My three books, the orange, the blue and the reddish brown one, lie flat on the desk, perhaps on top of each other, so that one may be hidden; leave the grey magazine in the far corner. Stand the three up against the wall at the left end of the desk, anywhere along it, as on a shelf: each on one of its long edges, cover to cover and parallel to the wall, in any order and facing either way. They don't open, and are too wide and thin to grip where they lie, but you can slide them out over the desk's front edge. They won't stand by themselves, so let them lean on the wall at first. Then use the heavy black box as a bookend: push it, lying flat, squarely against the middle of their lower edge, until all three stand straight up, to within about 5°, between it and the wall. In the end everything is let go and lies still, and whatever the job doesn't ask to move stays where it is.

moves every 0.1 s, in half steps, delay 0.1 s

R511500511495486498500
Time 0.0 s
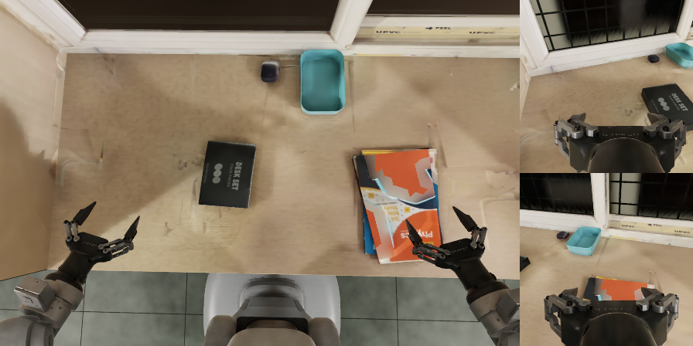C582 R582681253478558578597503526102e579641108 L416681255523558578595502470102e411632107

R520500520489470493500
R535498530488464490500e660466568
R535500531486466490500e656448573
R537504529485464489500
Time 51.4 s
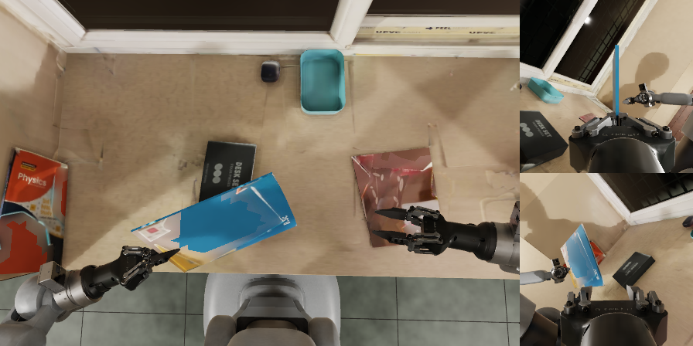C582 R551670247406528519534569564060e639604158 L451672233592496540531444423005e370614137

R514530527492512479513 L435516499509472507496
R512522521495508482509 L445520495506476504496
R512520521496508484512 L444520498507478506496
R516528526495510481510 L434518500507474508496e526490462
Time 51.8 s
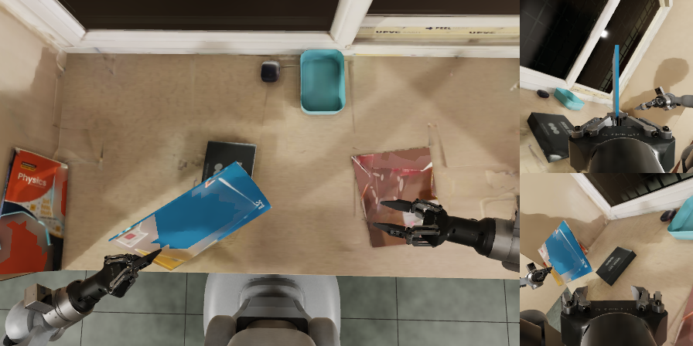C582 R554675252411540523546567559073e638604157 L441674233585496553544450426005e375613129

R510522522495510482508 L439520497505474507496e523490466
R510522522496510484511e506480515 L440520495505476507496
R514526525495510482509e509472522 L432522496505474509496
R514526520494508483506 L434524495504476509496
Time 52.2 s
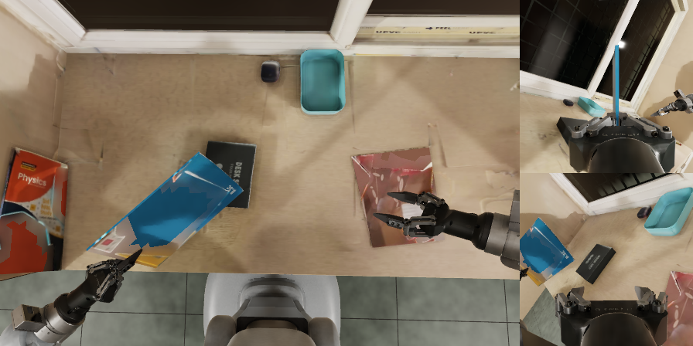C582 R558682258421554529561561551088e639603158 L427678232573497568561457434005e381612121

R512524521495508482508 L436522494504476509496
R516528524495510481507 L430522497504474511496
R513524523495508482505 L431524494504474509496e548522463
R512526521497508482505 L433524493504476509496e553528465
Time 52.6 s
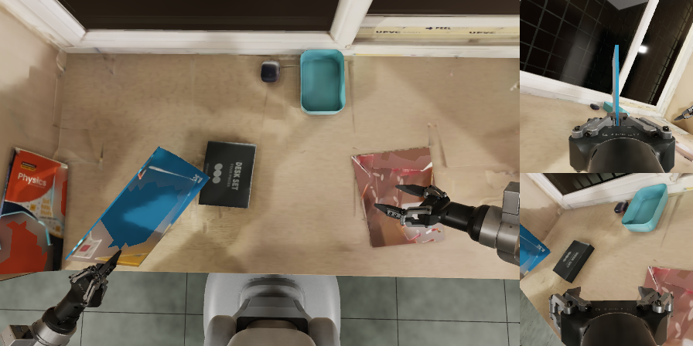C582 R561687262430563532570555545095e640600162 L416681231562499579573462443005e387613115

R516528524497510482500 L430524495504474509496
R514526520495508482500e507468540 L428524495502474512496
R515528522497508482500e505466547 L429526493502476512496
R515530522497508482500 L429526493502476512496e556540479
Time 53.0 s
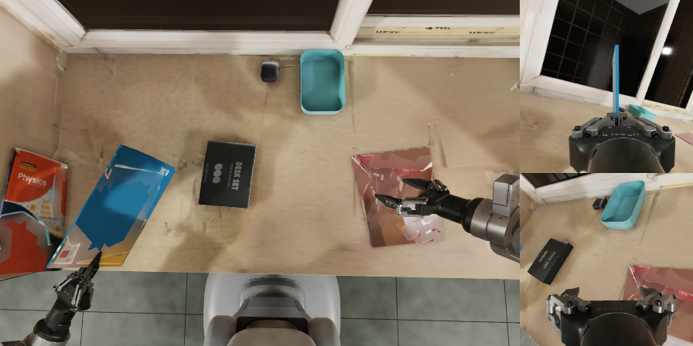C582 R565693267442573536580546538098e641595168 L402686230547501588584469455005e396617110

R514530520495508482500 L427526493502474510496e562548478
R516528524497508482500 L424524492502474510496
R517530523499508481500 L424526492502476512496
R515534518497508480500 L426526492502476512496e547542495
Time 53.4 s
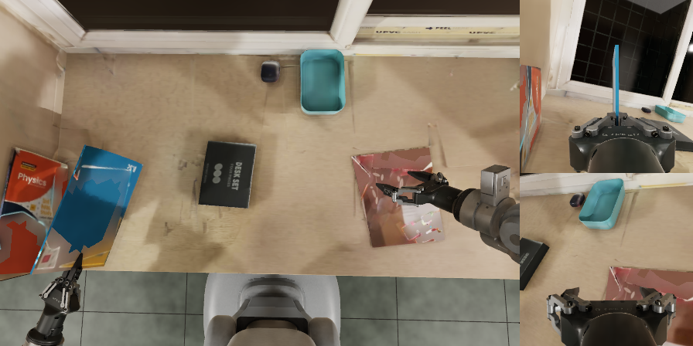C582 R570699273455580539588535531098e641589178 L388690228531502595592476470005e405624107

R515534518497510480500e490460576 L428528491500474511496e554548497
R514532520497508482500e487460580 L424524492502472510496
R520532520497508480500 L424524492502474512496
R523532526497510480500 L431526492502480510496
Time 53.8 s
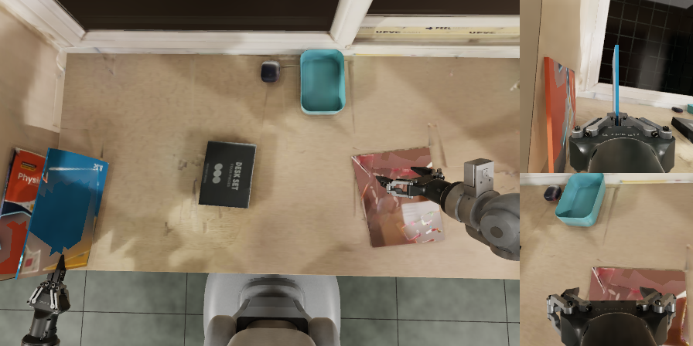C582 R574705278469586540595523523098e640583192 L374695227514503599598484487005e413632107

R517530523497508482500 L441524492501484508496e523538515
R514526520498506484500 L451520495500486506496e525538514
R510518515499504487500 L462514495501488504496
R510516515500504489500 L473510497
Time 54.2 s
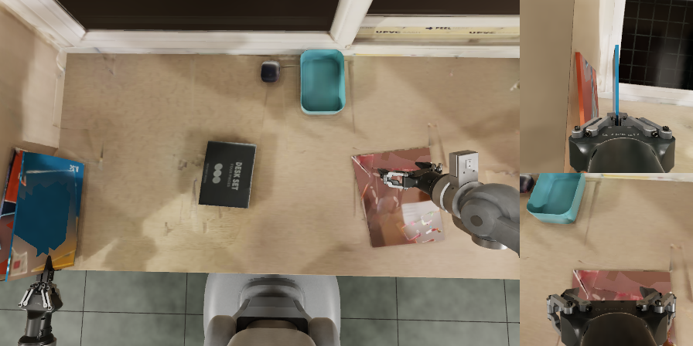C582 R578711282483590540598511517098e636581204 L364699226503503600599489497005e416638109

R509516514499506492500 L480510499
R509514512499504492500 L485508499
R509512512499504492500 L485506499e508520510
R506510511500504494500 L487504501e511520511
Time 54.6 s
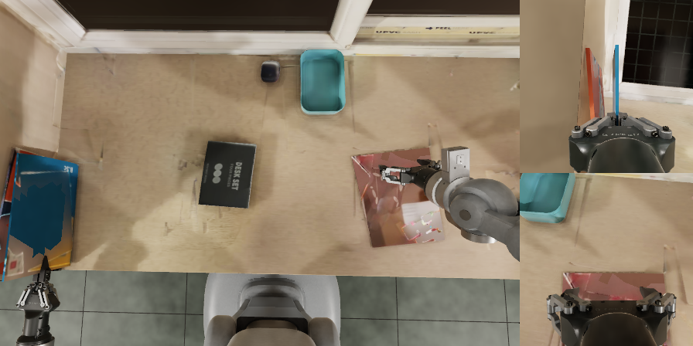C582 R580714284491591540599504513098e634581210 L360701225502503600599489498005e416640111

R504508509 L487504501
R503508507500502496500 L489506500
R505508509500502494500 L489506500
R503506507498502494500 L491504499
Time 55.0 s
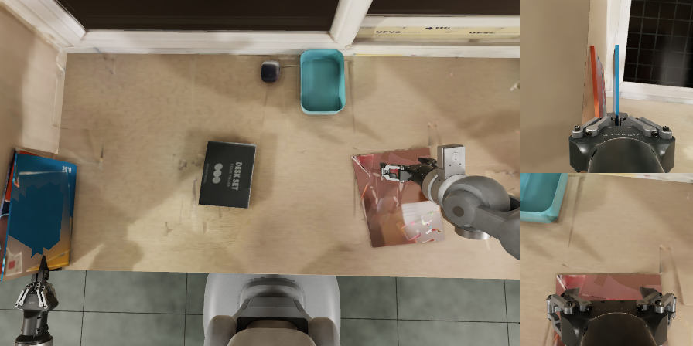C582 R581716286494591541599501512098e632581213 L359702225502503600599489499005e417642112

R502502506 L494502500
L494500500e506508504
L496500500e506508504
L496500500
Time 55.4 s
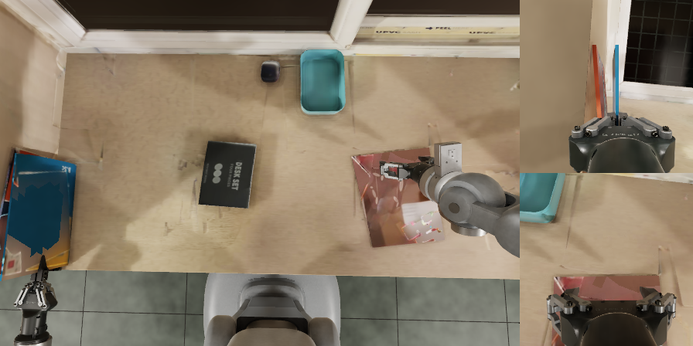C582 R581716287496592540599500511098e631581215 L358702226502502600599489499005e417643112

hold
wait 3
R497512527 L500500500500500500514
R495524553 L500500500500500500508
R494528569 L500500500500500500505
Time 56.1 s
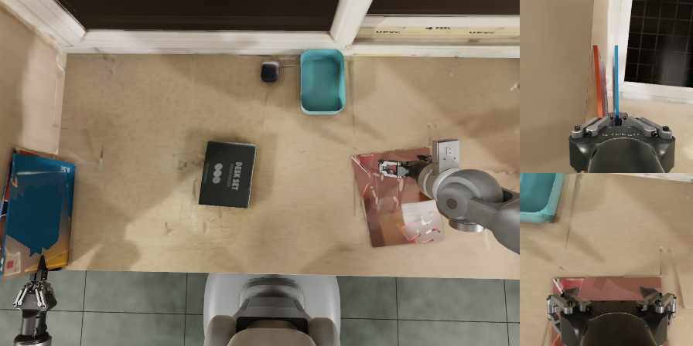C582 R581718289496592539599500511098e630582218 L358702226501502600599490499009e417643112

R498540546 L499502485
R500552523 L499502470
R502542499 L499502447
R503524490 L499502430
